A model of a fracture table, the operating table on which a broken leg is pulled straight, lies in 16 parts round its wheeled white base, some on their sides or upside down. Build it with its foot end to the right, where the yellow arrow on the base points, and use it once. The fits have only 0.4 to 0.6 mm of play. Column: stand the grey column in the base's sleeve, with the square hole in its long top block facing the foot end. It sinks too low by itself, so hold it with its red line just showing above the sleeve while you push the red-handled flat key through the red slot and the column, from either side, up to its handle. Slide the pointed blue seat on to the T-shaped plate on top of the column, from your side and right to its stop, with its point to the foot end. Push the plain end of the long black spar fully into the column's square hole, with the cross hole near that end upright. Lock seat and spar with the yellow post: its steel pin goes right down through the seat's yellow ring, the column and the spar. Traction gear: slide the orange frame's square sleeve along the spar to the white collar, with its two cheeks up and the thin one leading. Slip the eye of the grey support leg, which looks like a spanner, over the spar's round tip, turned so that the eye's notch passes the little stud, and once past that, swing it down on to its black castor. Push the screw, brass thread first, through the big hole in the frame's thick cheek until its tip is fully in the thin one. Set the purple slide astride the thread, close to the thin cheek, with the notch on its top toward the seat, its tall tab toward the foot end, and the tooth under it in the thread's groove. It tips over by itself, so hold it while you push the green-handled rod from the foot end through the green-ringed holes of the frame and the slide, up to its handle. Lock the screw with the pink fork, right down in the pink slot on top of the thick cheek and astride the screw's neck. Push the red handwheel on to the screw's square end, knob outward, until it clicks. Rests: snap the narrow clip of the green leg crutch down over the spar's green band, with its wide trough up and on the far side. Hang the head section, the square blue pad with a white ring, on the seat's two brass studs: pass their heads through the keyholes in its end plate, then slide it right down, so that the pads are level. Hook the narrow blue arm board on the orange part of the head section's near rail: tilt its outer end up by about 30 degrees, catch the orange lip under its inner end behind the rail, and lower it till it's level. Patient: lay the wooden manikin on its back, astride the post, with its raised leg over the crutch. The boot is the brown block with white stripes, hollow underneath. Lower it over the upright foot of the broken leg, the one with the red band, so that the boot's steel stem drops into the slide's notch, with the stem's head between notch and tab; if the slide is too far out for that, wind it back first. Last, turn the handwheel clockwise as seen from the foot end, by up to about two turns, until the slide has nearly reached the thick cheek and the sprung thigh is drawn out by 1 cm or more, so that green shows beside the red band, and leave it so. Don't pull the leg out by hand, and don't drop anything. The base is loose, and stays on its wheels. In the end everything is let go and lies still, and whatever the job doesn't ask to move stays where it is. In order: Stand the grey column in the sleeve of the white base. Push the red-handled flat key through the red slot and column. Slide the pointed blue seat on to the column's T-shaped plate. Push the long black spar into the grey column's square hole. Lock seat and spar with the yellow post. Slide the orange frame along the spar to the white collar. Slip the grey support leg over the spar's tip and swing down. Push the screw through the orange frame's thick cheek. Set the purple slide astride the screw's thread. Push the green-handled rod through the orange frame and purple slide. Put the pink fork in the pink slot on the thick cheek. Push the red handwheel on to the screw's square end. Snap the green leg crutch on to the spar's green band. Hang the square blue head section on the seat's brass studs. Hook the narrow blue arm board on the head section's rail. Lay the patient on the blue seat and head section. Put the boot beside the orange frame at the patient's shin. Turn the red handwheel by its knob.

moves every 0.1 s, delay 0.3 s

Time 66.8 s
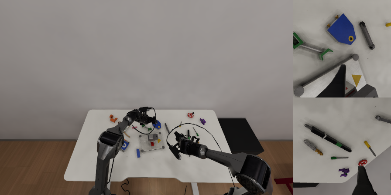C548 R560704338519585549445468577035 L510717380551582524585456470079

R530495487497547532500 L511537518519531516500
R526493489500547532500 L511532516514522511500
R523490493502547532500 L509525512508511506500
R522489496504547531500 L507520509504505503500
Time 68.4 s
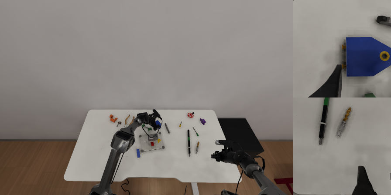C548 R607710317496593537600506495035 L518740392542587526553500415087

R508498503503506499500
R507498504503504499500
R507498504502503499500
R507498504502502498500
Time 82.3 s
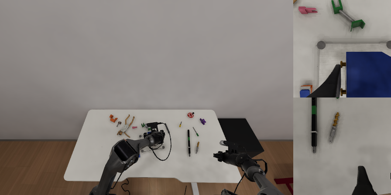C548 R611711316500591541598508482035 L510725360493586550599500515089

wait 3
R497500511498499501500 L501492495
R494501521495498502500 L501484490
R486506540491498503500 L501479487
R479512553488498504500 L500480486
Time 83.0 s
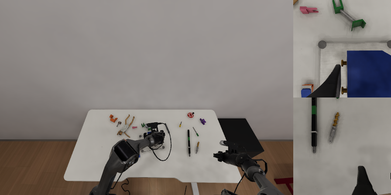C548 R611711317500591541598508481035 L510724359492586550599500515089

R470521560487499502505 L489484489497499501500
R463528561487499500505 L478488491494499501500
R456535556489499498506 L456494493490499502500
R453539551490500496500 L437498496487499502500
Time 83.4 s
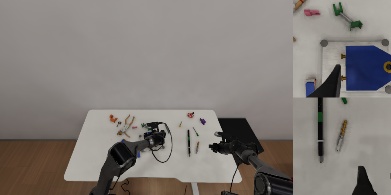C548 R607713331496595532598510483036 L511717356492586551599500515089

R453539541492500495500 L422500493486500501500
R456537533494500495500 L419500489486501498500
R468532521496500496500 L421499481488502495500
R479528514498500497500 L425497477490503493500
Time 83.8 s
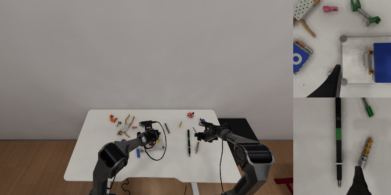C548 R593725350497598520598506482042 L496714354489590542599505515089

R490522507 L428497470494502491500
R497517505 L431496466497502490500
R499510505 L435496461502502490500
R499506505 L438496458506501491500
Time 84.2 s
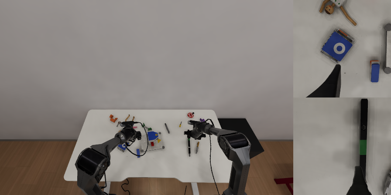C548 R583736358501599514598502482042 L467713347491596528599505514089

R499503504 L447497460510500494500
R499500503 L455497463513499497500
R499499503 L467498473512498500500
R499499502 L476498481511498501500
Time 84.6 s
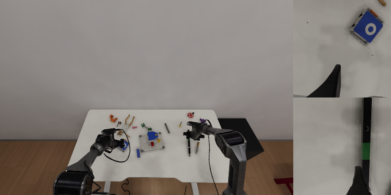C548 R583741358501599514598501482042 L445711332502596527599495512089

R499499502 L483499489508497502500
R499499502 L486499493507497502500
R499499502 L489499497505497502500
L491499499504497501500
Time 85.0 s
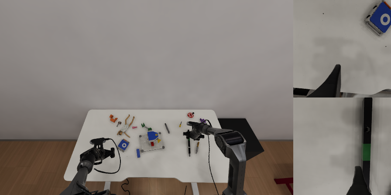C548 R583741358501599514598501482042 L435711321504593536599492512089

L493499502503497501500
L495499503503497501500
L495499504503497501500
L495499504502497500500
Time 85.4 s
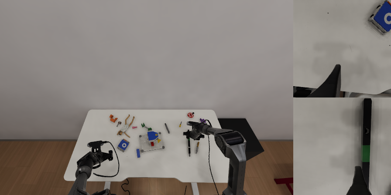C548 R583741359502599515598501482042 L433711318502592539599492512089

L496499504502498500500
L497499503
L498499503
L498500501
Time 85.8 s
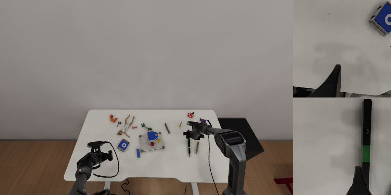C548 R583741359502599515598501482042 L432711319502592540599493513089

hold
hold
hold
R499509501
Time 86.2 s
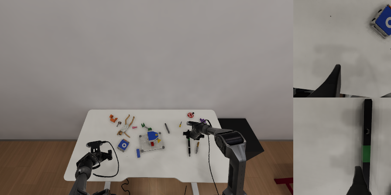C548 R583741359502599515598501482042 L432711319501591542599492514089

R498518503
R498525504
R499528504
R500523503500500500493
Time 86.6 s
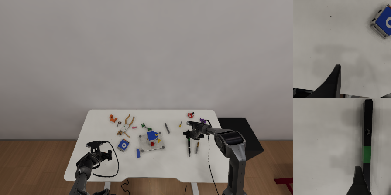C548 R583742359502599515598501482042 L432711319501591542599492514089

R501517503500500500493
R501511502500500500494
R501507502
R501505501500500500491
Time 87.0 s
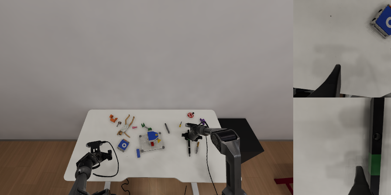C548 R582750360502599515598501482038 L432711319501591542599492514089

R502503500500500500491
R502502499500500500490
R502502499500500500494
R502502499500500500492
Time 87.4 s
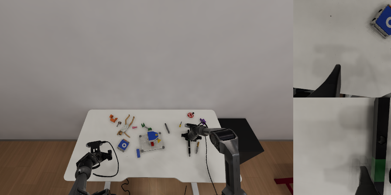C548 R582752361502599515598501483029 L432711319501591542599492514089

R502502498499500500494
R501502498499500500481
R500502498499500500484
R501501498499500500489
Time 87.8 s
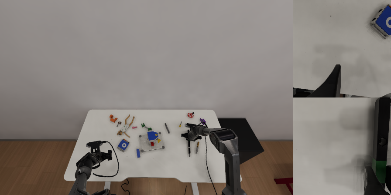C548 R582752362501599516598502483018 L432711319501591542599492514089

R501501498499500500489
R500501498499500500489
R500501498
R501501498
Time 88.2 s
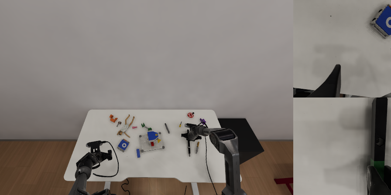C548 R582752362501599516599501483012 L432711319501591542599492514089

R501501498
R501501498
R501501498
hold
R500490499
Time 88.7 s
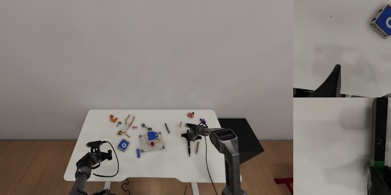C548 R582752362501599516599501483012 L432711319501591542599492514089

R500479500
R495467501500492499490
R490457505500484499490
R480462510500469498490
R472471513500458498490
R465478513500449498490
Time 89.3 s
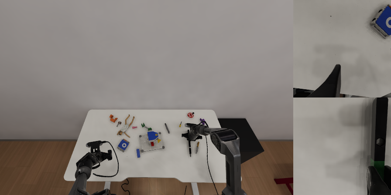C548 R582748360502599513599500487012 L432711319501591542599492514089

R463481511500446499490
R462483509500446500490
R462484506500446501490
R461484503500446502490
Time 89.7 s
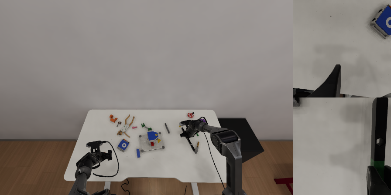C548 R575741362498600509595499532012 L432711319501591542599492514089

R460483503501446503490
R460483502502447504490
R460482501503447505490
R464483499504453505490
